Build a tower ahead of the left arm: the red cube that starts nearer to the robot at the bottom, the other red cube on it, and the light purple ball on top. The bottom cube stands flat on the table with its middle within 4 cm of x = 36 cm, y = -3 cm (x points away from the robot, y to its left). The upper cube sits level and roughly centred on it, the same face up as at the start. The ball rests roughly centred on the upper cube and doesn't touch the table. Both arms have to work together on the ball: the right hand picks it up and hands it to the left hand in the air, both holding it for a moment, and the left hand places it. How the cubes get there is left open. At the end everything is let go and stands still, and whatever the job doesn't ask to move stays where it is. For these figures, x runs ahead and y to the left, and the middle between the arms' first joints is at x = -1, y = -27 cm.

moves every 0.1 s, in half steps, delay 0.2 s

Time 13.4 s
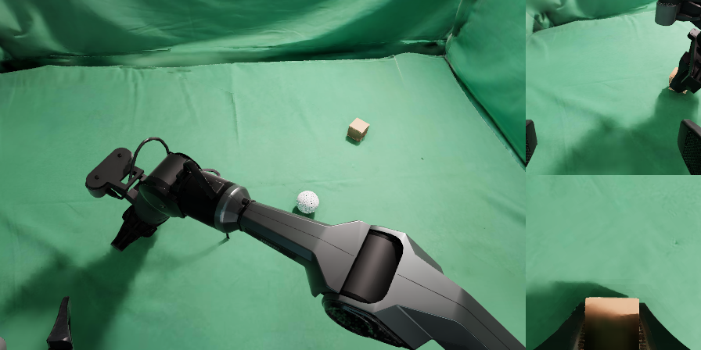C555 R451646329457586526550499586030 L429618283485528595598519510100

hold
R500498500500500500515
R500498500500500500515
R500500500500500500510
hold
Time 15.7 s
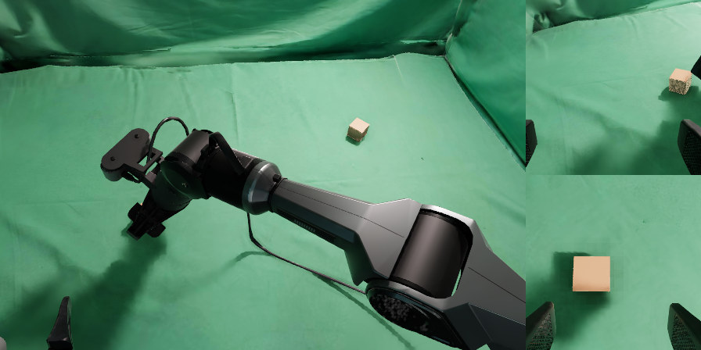C555 R462635330458587526551499586075 L429618283485528595598519510100

R649500627498504498500
R667500624498504500500
R680498619500504502500
R687496608502504504500
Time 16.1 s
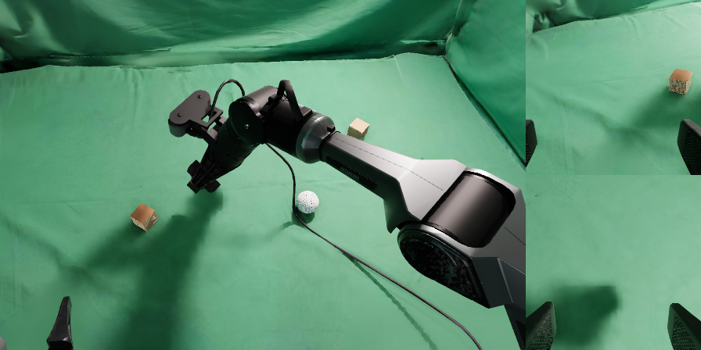C555 R484636351461588526555500584075 L429618283485528595598519510100

R690492594504504504500
R687490580505506507500
R679490565507506507500
R666490548509506507500
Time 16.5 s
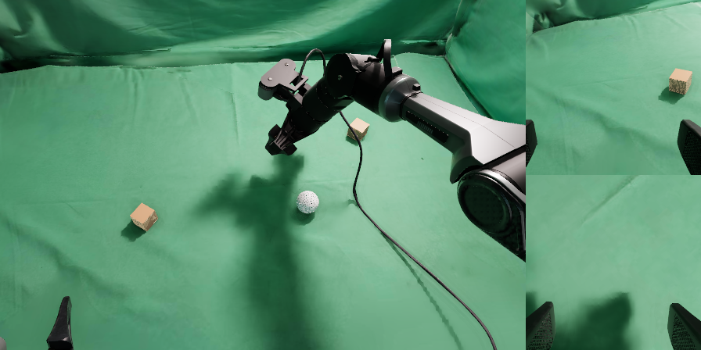C555 R516636369461588528559501581075 L429618283485528595598519510100

R645490536510506505500
R620488525510504505500
R591488517508502505500
R556490507506500503500
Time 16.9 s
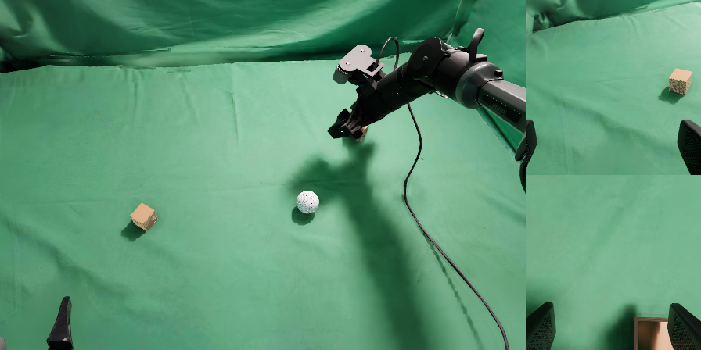C555 R545635378460586533564500577075 L429618283485528595598519510100

R522492500
R502494498
R492496497
R492496497
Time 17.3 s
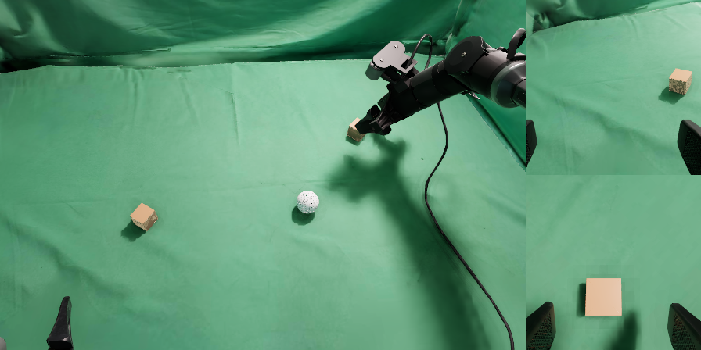C555 R556635380460584536565498576075 L429618283485528595598519510100

R490496497
R490496497
R494496497
R494496497
R496498498
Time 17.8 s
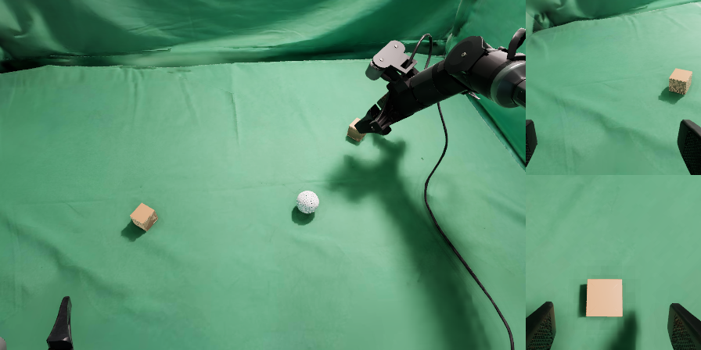C555 R556634380460584536565498576075 L429618283485528595598519510100

hold
hold
hold
R490518503500498502494
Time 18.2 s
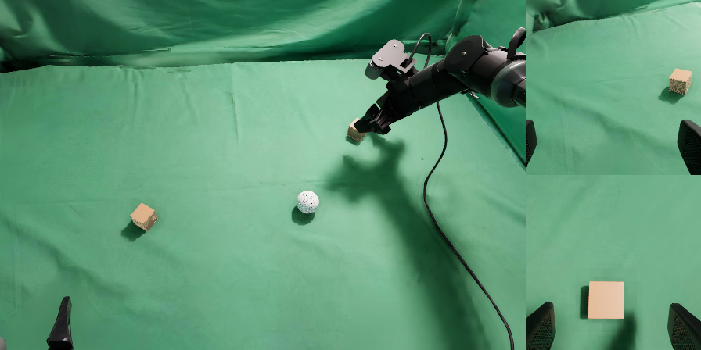C555 R555634380459584536564498576075 L429618283485528595598519510100

R483532508500498502494
R479542510500498500488
R483546512498500500490
R491542511500500498488
R499534512502502498492
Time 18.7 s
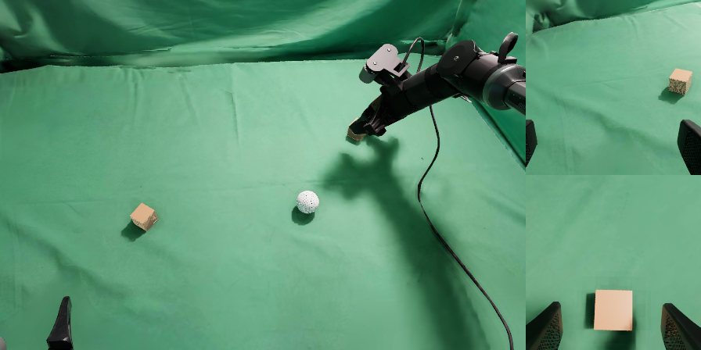C555 R552637380458584535563499578063 L429618283485528595598519510100

R503528512
R503528508
R504530504
R502532504
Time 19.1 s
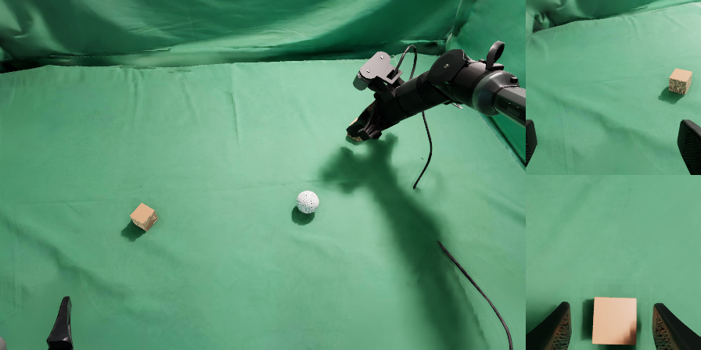C555 R551641381458583536563498578054 L429618283485528595598519510100

R502532504
R502526504
R504520504
R504516504
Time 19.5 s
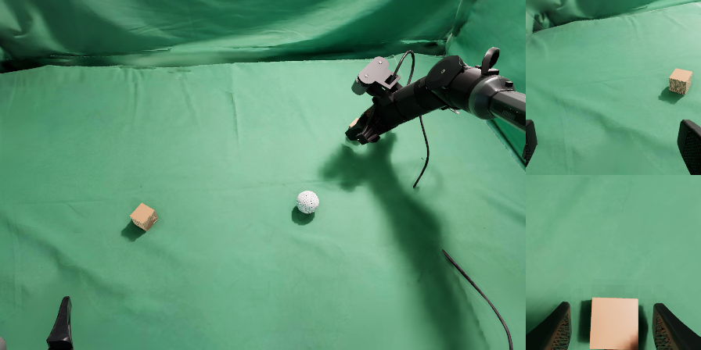C555 R551644381458583536563498578054 L429618283485528595598519510100

R504514504
R504514504
R504514504
R504510502
R502506502
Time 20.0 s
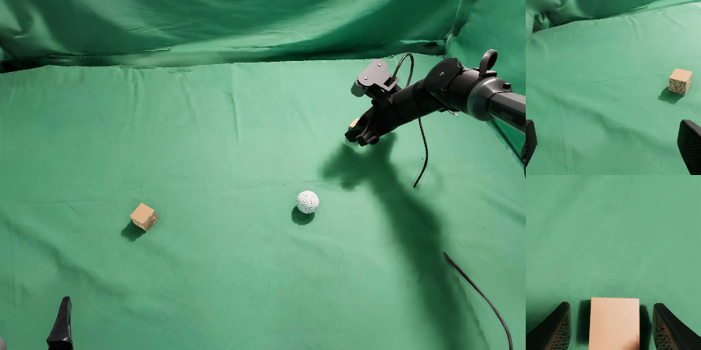C555 R551645381458583536563498578054 L429618283485528595598519510100

hold
hold
hold
hold
